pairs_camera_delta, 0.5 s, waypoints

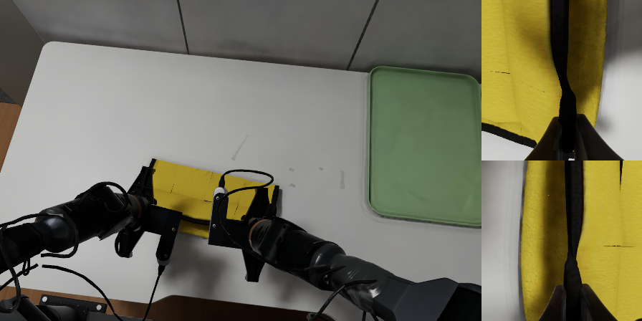R 13 133 790, -20 6 98, 12 -99 9, 9. L -180 101 807, 7 12 99, -25 96 -10, 9. Camera 867, 0 -35 -94

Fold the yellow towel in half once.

R: position x=+1 y=+10 z=+11 rotation rx=-1.8 ry=+0.5 rz=+1.5 grip=-9 | L: position x=-1 y=+5 z=+5 rotation rx=-0.9 ry=-0.3 rz=-0.2 grip=-9
